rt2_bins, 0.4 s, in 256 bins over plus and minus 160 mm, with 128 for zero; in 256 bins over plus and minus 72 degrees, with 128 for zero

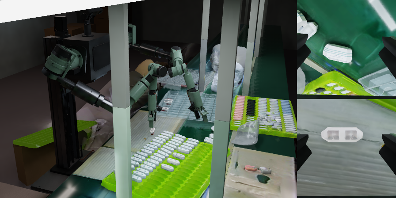R 371 -51 64, 0 1 -100, 17 -98 -1, 73. L 629 93 67, 33 8 -94, -66 74 -17, 75. Camera 938 -1677 846, -32 88 -34, 94 34 0

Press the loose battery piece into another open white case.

0 128 133 126 128 128 128 0 168 148 112 135 125 114 0
